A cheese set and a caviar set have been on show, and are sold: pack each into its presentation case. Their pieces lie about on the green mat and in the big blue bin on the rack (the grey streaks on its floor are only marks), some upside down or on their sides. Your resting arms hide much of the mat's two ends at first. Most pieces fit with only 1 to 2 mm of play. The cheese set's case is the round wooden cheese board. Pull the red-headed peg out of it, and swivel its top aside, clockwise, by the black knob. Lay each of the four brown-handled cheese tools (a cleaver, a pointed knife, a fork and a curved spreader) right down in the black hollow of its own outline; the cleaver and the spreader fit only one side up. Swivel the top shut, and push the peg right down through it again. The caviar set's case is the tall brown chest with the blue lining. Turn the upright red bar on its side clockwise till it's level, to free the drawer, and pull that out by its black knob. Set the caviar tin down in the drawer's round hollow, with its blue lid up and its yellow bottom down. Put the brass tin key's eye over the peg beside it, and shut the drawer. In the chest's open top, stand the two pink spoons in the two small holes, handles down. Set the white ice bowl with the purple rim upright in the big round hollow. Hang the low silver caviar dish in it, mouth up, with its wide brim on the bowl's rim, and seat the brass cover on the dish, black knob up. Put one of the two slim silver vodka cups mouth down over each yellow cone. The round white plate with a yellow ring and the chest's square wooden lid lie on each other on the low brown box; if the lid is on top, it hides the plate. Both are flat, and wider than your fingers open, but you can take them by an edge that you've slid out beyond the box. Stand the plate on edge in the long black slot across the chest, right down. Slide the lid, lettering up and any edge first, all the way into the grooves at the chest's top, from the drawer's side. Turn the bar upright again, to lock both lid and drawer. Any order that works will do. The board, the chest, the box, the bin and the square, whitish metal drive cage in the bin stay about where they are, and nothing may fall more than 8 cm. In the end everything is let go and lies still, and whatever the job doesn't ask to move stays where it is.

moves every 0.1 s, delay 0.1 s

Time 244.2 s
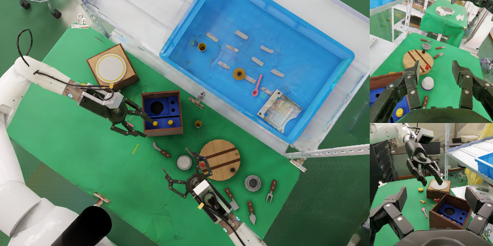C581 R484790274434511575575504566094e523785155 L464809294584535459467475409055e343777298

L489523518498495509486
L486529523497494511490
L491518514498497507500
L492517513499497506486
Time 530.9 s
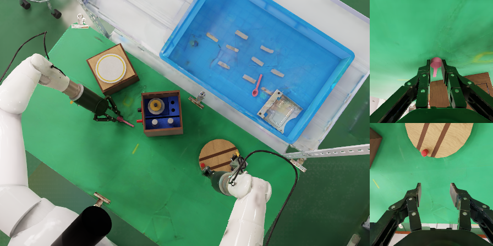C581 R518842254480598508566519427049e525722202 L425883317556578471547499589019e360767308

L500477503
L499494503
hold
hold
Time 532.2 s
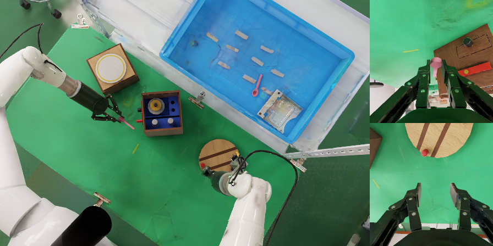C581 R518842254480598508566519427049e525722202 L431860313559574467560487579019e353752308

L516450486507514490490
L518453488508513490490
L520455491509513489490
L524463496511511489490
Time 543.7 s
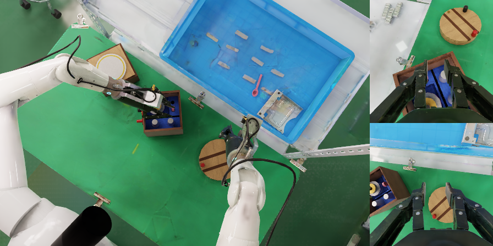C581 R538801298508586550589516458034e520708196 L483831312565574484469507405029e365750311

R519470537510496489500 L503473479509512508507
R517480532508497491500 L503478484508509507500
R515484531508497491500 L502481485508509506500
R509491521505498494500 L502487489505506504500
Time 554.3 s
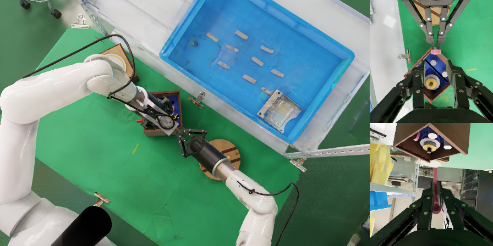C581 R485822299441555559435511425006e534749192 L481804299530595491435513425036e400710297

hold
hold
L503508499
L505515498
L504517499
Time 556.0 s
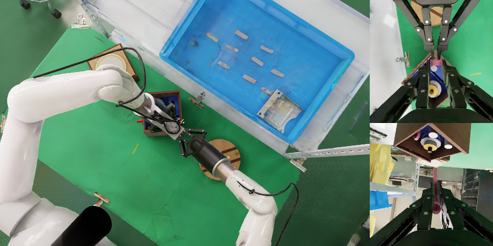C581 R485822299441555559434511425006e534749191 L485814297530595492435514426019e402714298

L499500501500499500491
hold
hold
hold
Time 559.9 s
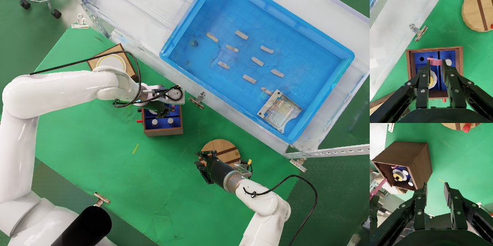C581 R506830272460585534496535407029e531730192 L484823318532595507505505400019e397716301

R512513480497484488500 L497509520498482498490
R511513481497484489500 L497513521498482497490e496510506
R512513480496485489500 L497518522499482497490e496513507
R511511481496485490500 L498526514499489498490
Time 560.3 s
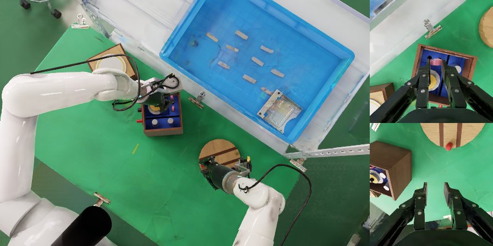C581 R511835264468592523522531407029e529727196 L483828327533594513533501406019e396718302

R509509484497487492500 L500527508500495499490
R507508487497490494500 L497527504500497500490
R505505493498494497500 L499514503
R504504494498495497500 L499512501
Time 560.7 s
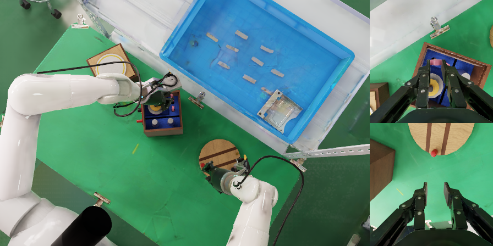C581 R515839259475596514541524412029e528725199 L482838329533593515540500409019e397723304

R504505492498495497500 L500513502e498513505
R503505492499495497500 L498515501e498515506
R504503494499496498500 L499511501
R504502496499497498500 L499509501
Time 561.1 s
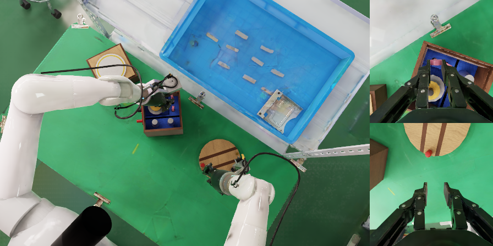C581 R516840256477597511548521415029e527725200 L483843330533593515540501409019e397727306

R503503495499497498500 L500508501
R502503495499497499500 L499508501
R504503497499497499500 L499509501
R503503496498498498500e497496505 L499508501
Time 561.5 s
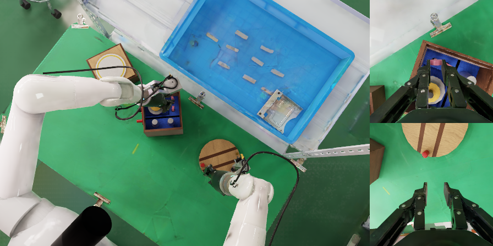C581 R517841255479597509552519417029e527725200 L483845329533593515540501409019e397729306

R501502496e497496503 L499505501
L499502501e497505502
Le497505502
hold
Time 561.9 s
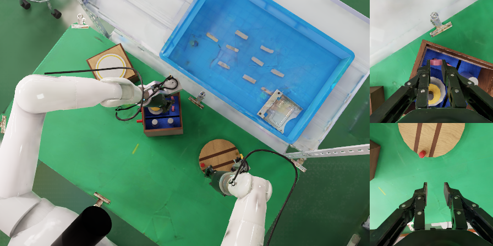C581 R518841254480598507553517417029e526724201 L483847330533593515540501408019e397730307

hold
hold
L498503500
L497506500
L499505501
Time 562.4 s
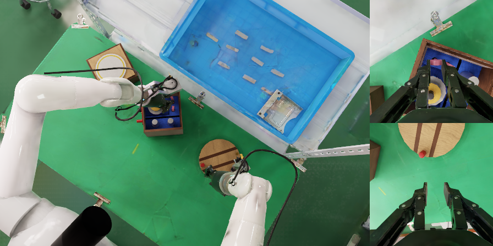C581 R518841254480598508553517417029e526724201 L482848329533593515540501409019e397731307

L499504502
L500503501
L500503501
L500503501
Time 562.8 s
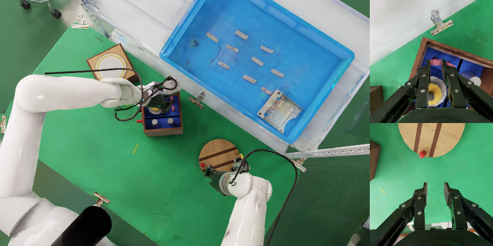C581 R518841254480598508553517417029e526724201 L482849330533593515541500409019e397732307

L500503501e498508502
L500505501e498509503
L499506501
L500505501
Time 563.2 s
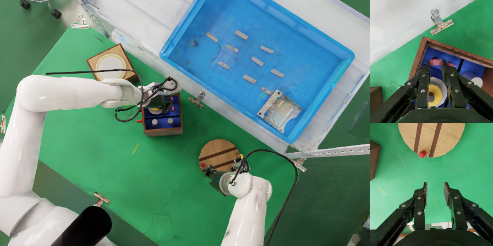C581 R518841254480598508553517417029e526724201 L482851330533593515540501409019e396734308

L501505500
L500507501
L500506501
L500506501
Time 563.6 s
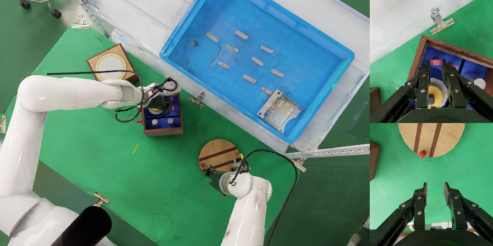C581 R518841254480598508553517417029e526724201 L482853330533593515540500409019e396736308

L500507501
L500506501e499510502
L501506500e499510502
L500506501
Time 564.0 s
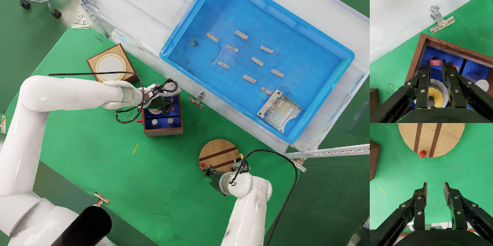C581 R518841254480598508553517417029e526724201 L482855329533593515540501408019e396738308

L500506501
L500505501
L500505501
L500506501
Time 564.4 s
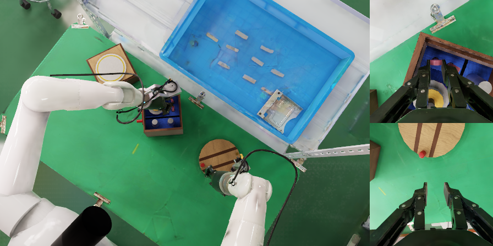C581 R518841254480598508553517417029e526724201 L482857330533593515540501408019e397740309

L500500500
L500500500
hold
hold
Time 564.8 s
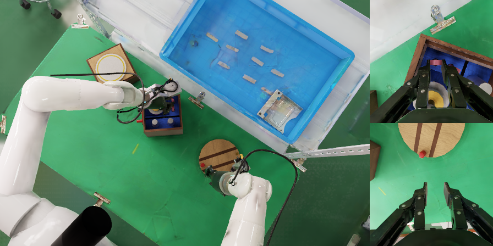C581 R518841254480598508553517417029e526724201 L483857330533593515541500409019e397740309

hold
hold
L500501500500500500514
L500501500500500499510
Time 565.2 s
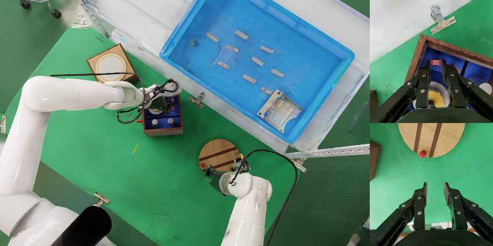C581 R518841254480598508553517417029e526724201 L483857330533593515541501409020e397740309

L500500500500500499507
hold
hold
hold
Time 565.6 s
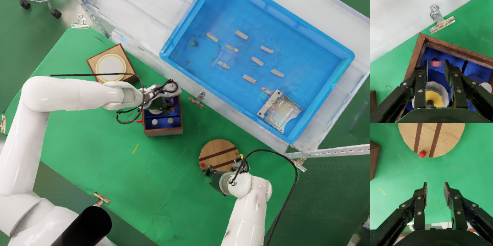C581 R518841254480598508553517417029e526724201 L483858329533593515540500408028e396740309

L497492500
L495485499
L489472496
L485463492
L492475495
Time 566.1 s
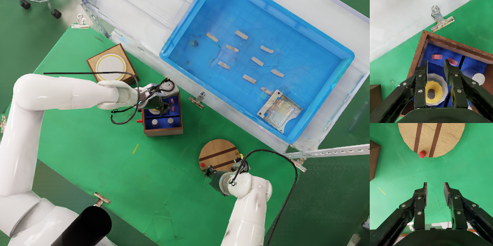C581 R518841254480598508553517417029e526724201 L479849329534593515541501409028e393735309

L497493498
L499501497
L499501497
L500501497
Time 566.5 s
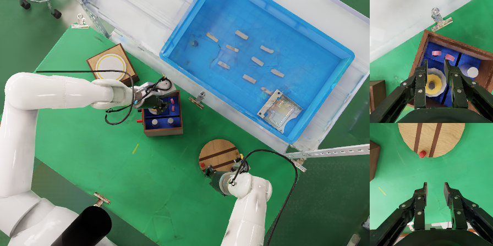C581 R518841254480598508553517417029e526724201 L478845328534593516541500409028e390732309

L500501498
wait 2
L500501499507518504500
L500500499514535507500
L501500500515540507500
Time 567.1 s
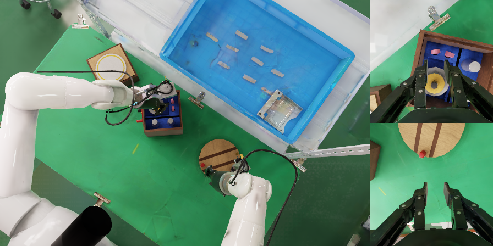C581 R518841254480598508553517417029e526724201 L477846327533593516523509403028e391732309

L501500500515540507500
L500500501515539507500
L500499501516540507500
L500500500516539506500e496508503
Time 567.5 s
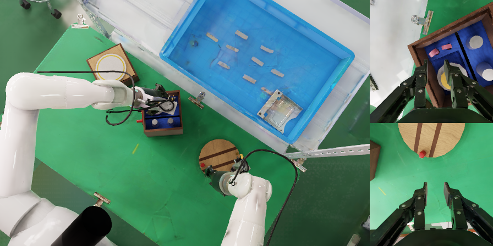C581 R518841254480598508553517417029e526724201 L477846327533593518461530413028e391733309

L500500500516540507500e495509503
L499500501515540507500
L500499501515539507500
L485490511511528506532
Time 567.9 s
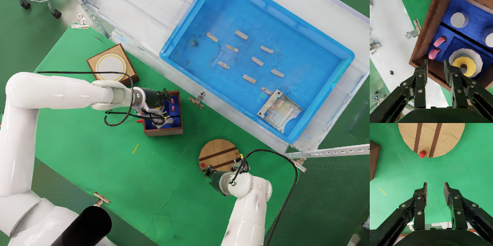C581 R518841254480598508553517417029e526724201 L476846327534592519417539461028e389735310

L472480521508519505532
L468483527506513504523
L470494523505512504506
L478499516504509503500
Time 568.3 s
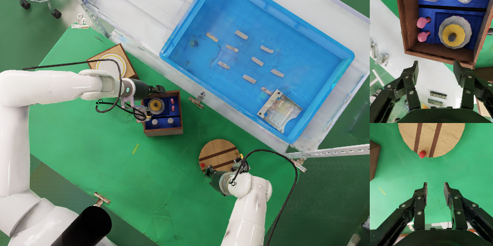C581 R518841254480598508553517417029e526724201 L465841335533592520406535493059e381733310

L479501518504509503500
L475504520505512504500
L477505518504508503500
L477506516504508503500
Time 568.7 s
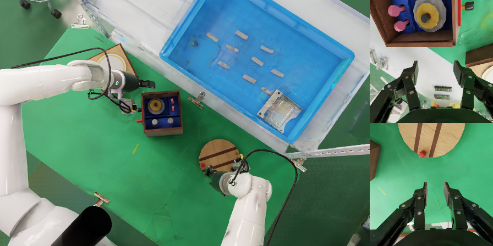C581 R518841254480598508553517417029e526724201 L455842342531593521405529510059e375734311

L474507520505512504500
L476507519504509503500
L476507517504508503500
L474508519505512504500
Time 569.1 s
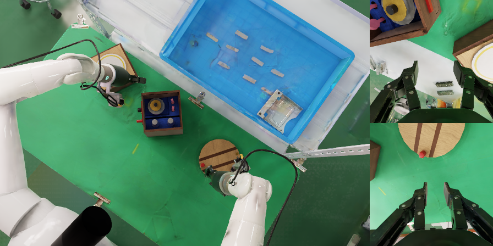C581 R518841254480598508553517417029e526724201 L446845349530593522406523526059e369736311

L478507519504509503500e486511500
L478507518504508503500e485511500
L474507520506511504500
L476506517505509503500
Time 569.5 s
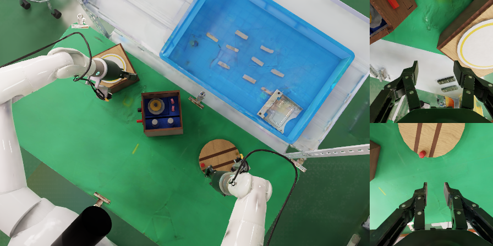C581 R518841254480598508553517417029e526724201 L436848356528593524411516543059e364740311

L478506517505509502500
L479506518505510503500
L478506517505508503500
L489503510503504501500
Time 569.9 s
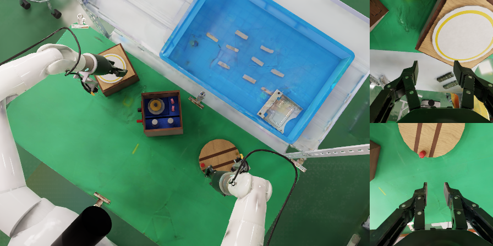C581 R518841254480598508553517417029e526724201 L427850363527592527418508557059e359742310

L490503508503503501500
L491502509503505502500
L489503509502505502500
L491503507502503501500
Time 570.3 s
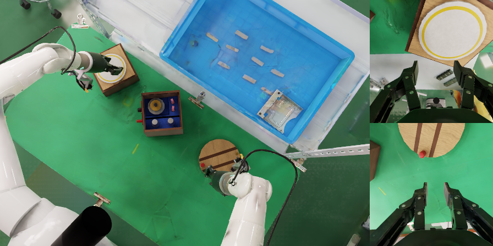C581 R518841254480598508553517417029e526724201 L423851367527592529422503563059e356743309

L492502505502502501500
L494502505502502501500
L494502505501502501500
L493503505501503501500
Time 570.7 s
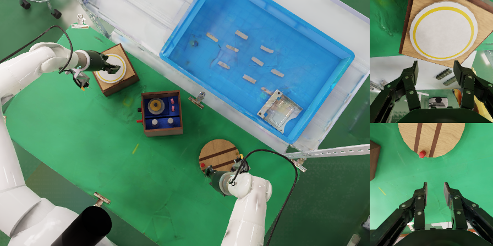C581 R518841254480598508553517417029e526724201 L420852369527592530425501566059e355744309

L493502505502502501500
L497501503
hold
hold
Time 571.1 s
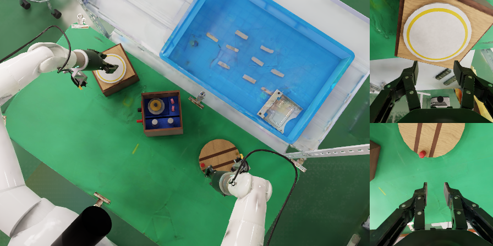C581 R518841254480598508553517417029e526724201 L418853370527591530426499567059e354744309

hold
L507508511
L515514520
L519514518
L518512514
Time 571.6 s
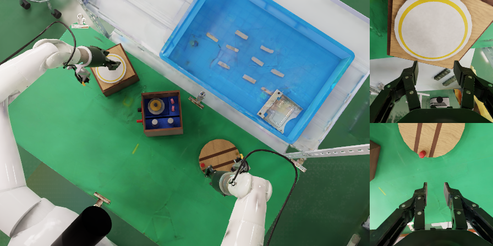C581 R518841254480598508553517417029e526724201 L421857375526592531426498567059e360747310

L514511511
L513509509
L511507508
L509505506
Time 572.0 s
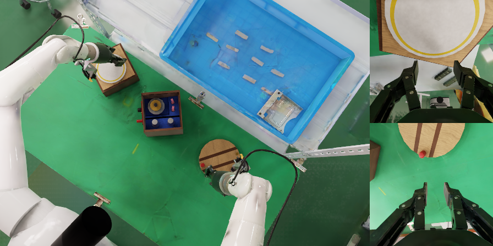C581 R518841254480598508553517417029e526724201 L425861380526592531426498567059e368750312

L507504504
L505505502
L504507501
L504507501
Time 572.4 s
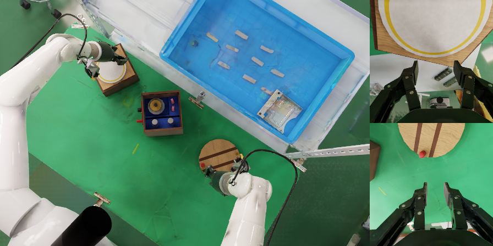C581 R518841254480598508553517417029e526724201 L426863382526592531426498567059e371752312

L504506501
L503503500
L503501500
L503500500
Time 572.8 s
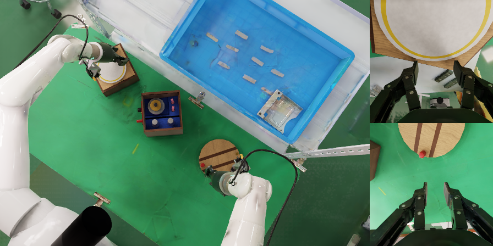C581 R518841254480598508553517417029e526724201 L427865382526592531426498567059e372754312

L502500500
L503499499
L503499499
L501499500
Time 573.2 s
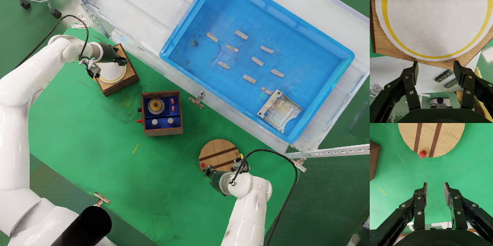C581 R518841254480598508553517417029e526724201 L427866382526592531426499567059e373754312

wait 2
L500501501
L500503501
L500505500
L501505498
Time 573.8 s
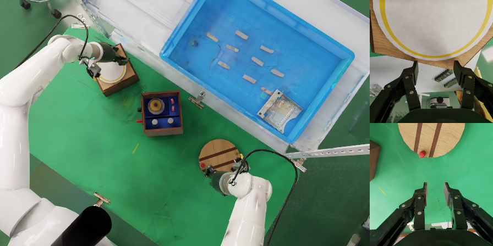C581 R518841254480598508553517417029e526724201 L427866382526591531426499567059e373754312

L501504499
L500506498
L500500500
L500500500
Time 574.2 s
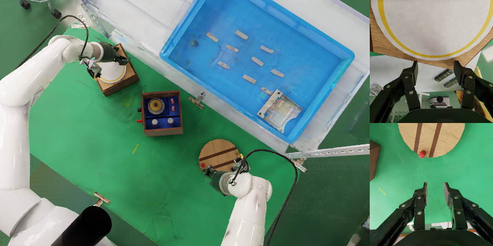C581 R518841254480598508553517417029e526724201 L428866383527591531426499567060e373755312

hold
hold
L500501498
hold
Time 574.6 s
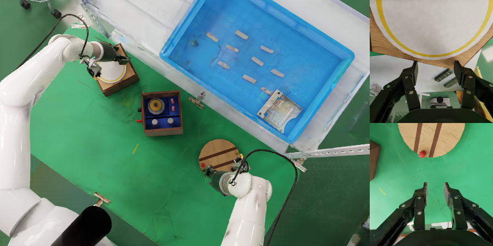C581 R518841254480598508553517417029e526724201 L428866383527591531426499567060e373754312

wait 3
L497500495
L494500491
L488500492
L487500493
L488500493
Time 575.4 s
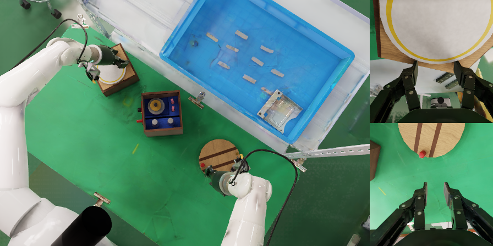C581 R518841254480598508553517417029e526724201 L426866379527591530426499568060e368753311

L488500493
L488500492
L487501492
L488500492
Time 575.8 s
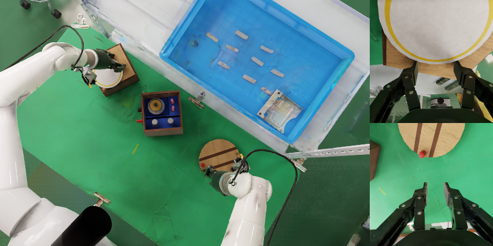C581 R518841254480598508553517417029e526724201 L423866375527591530426499568060e362752311

L488500492
L488500492
L489500492
L488483490497498498500
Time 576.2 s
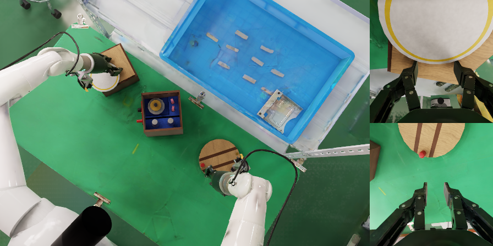C581 R518841254480598508553517417029e526724201 L420866371527591530426499568060e356750309

L487465488494496496500
L484470483491492493475
L480485475488490491475
L481496480491493494483
